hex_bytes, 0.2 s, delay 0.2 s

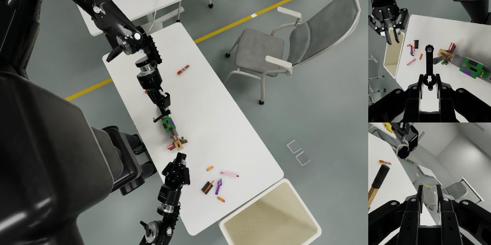R -10 569 5, 29 3 96, 70 -69 -19, 21. L -75 551 178, 29 74 -61, -62 63 47, 24. Camera 846, 0 97 23, 100 0 0

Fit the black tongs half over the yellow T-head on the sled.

7138057D27C5700820C367B491A8C072C7CC88CDEE
